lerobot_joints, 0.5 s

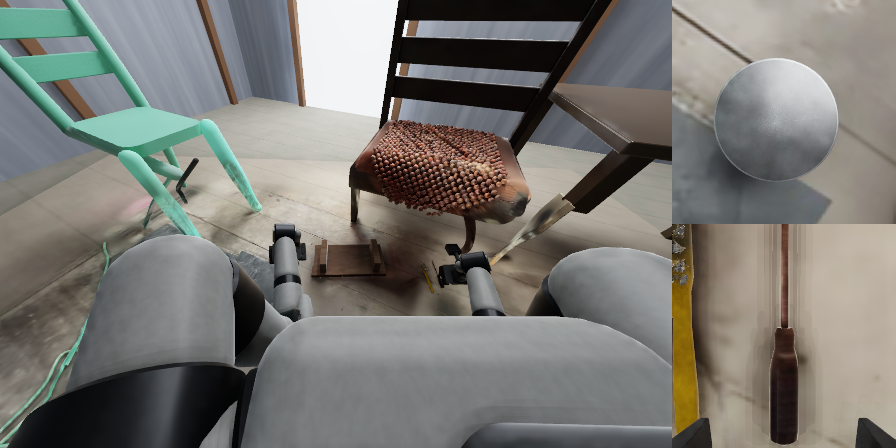R joints 11 13 17 -98 -22 60 -37, 456 -375 -22, 35 -1 -94, 1 -100 2, 50. L joints 4 -9 12 -95 -24 71 -15, 525 242 13, 33 6 -94, 14 -99 -1, 88. Torso joints 46. Base. Camera 61 60 683, 70 0 -72, 0 -100 0
{"right_j1.pos": 11.2, "right_j2.pos": 13.3, "right_j3.pos": 17.4, "right_j4.pos": -97.6, "right_j5.pos": -22.2, "right_j6.pos": 60.0, "right_j7.pos": -37.3, "right_grip.pos": 56, "left_j1.pos": 3.8, "left_j2.pos": -8.9, "left_j3.pos": 11.5, "left_j4.pos": -94.5, "left_j5.pos": -23.8, "left_j6.pos": 71.2, "left_j7.pos": -15.0, "left_grip.pos": 98, "t1.pos": 46.0, "forward.pos": 0.0, "left.pos": 0.0, "turn_left.pos": 0.0}

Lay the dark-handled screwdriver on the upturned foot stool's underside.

{"right_j1.pos": 11.3, "right_j2.pos": 14.0, "right_j3.pos": 17.8, "right_j4.pos": -96.8, "right_j5.pos": -22.0, "right_j6.pos": 59.6, "right_j7.pos": -38.1, "right_grip.pos": 56, "left_j1.pos": 4.1, "left_j2.pos": -8.5, "left_j3.pos": 11.5, "left_j4.pos": -95.1, "left_j5.pos": -23.8, "left_j6.pos": 71.3, "left_j7.pos": -15.2, "left_grip.pos": 98, "t1.pos": 46.0, "forward.pos": 0.0, "left.pos": 0.0, "turn_left.pos": 0.0}
